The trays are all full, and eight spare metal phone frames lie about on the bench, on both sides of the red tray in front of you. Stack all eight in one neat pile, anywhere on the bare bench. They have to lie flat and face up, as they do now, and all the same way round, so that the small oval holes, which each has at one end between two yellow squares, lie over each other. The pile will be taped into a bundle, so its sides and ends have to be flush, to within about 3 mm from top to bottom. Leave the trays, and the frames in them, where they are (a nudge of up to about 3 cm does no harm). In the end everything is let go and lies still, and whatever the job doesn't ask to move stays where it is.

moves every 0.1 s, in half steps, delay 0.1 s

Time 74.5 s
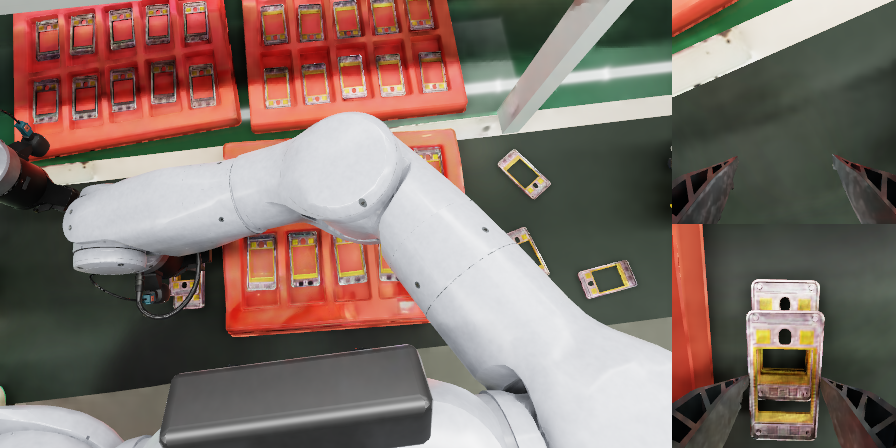C575 R436697285500600500400500493048e506603289 L389682306500600500597500474065e396555260

hold
R500502489
R501506477
R503512471
R504514476
R502512486e507522494
R499510493e507524494
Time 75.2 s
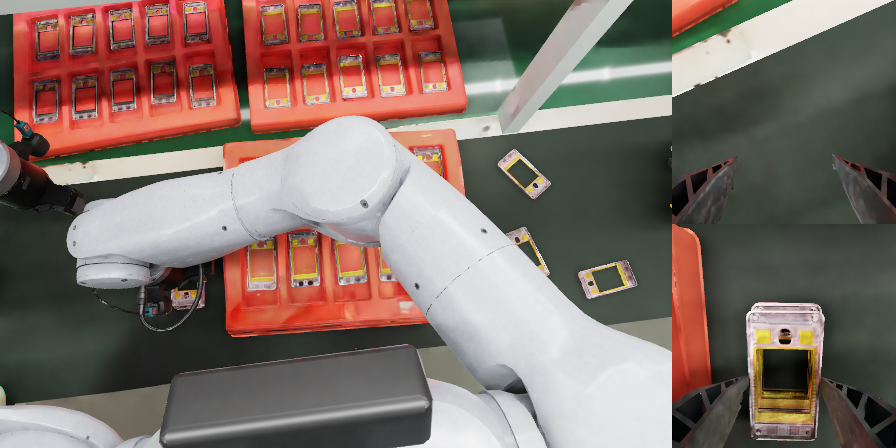C575 R436699281500600501400500493048e506604289 L389682306500600500597500474065e396555260

R499508493
R501504498
hold
hold
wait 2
R500500500500502500519
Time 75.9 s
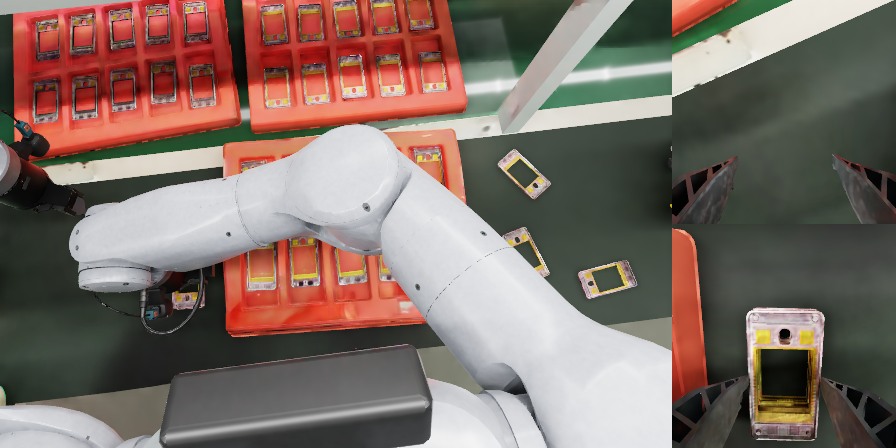C575 R436700280500600500400500493048e507607288 L389682306500600500597500474065e396555260

R500500500500500500519
R500482500500500500512
R500464500
R511432505499504502500
R525412508500506500500
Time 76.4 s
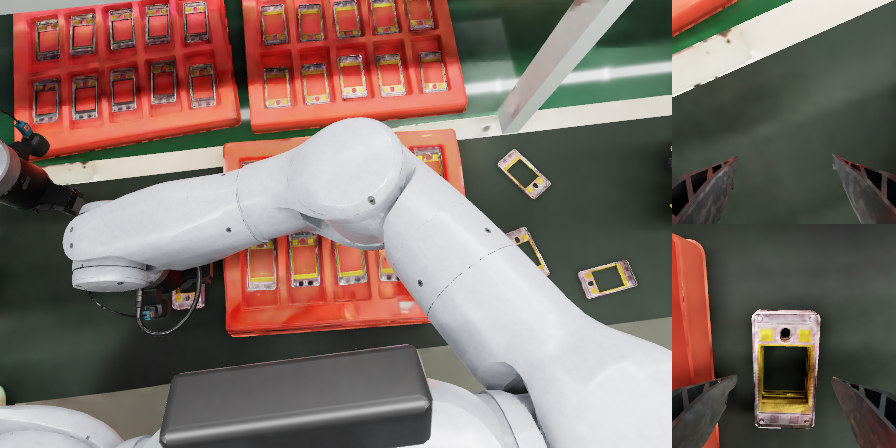C575 R437695280500600500400500494066e509605290 L389682306500600500597500474065e396555260

R554430520499514502500
R579458524499520502500
R610484528495528502500
R621494526494534504500
R629500529492540503500e636480533
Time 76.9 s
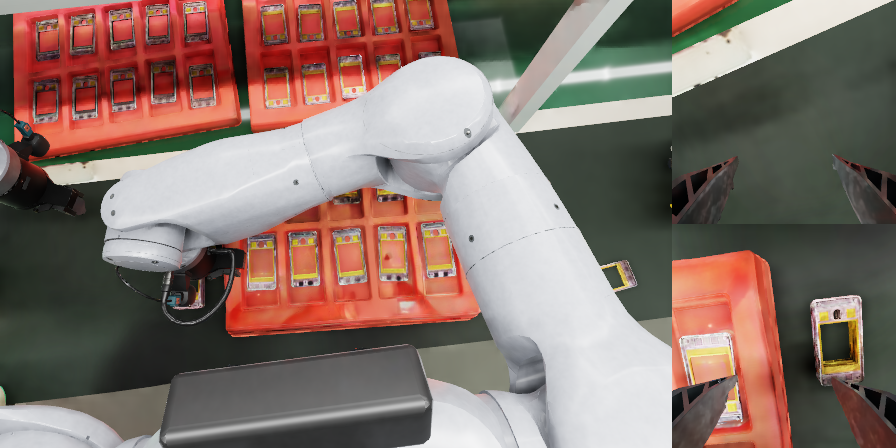C575 R454683283498600497401498510066e528598300 L389682306500600500597500474065e396555260

R628498525492542503500e638480518
R630498530496546500500
R630500521493550501500
R629502517492554503500
R630502515492556503500
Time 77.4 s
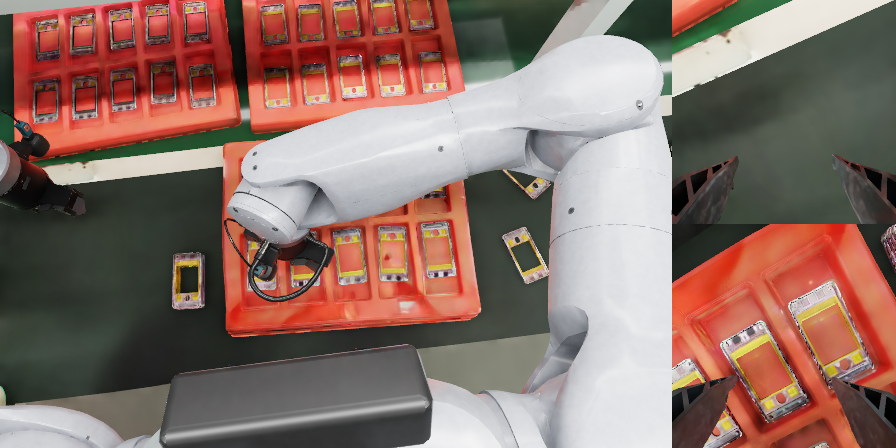C575 R485683288493599493412497548066e563596302 L389682306500600500597500474065e396555260

R633502514493560501500
R631502513493564501500
R632502511492568503500
R632502511494570504500
R635502508494574504500
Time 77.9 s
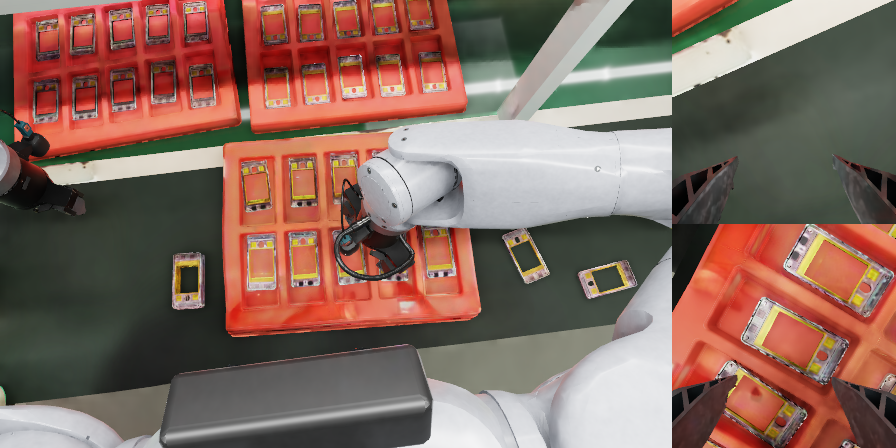C575 R516683291485599493450499586066e597595283 L389682306500600500597500474065e396555260

R634502506494578504500
R637502505494582504500
R637502503492582503500
R639502504492586499500
R639504504494588493500
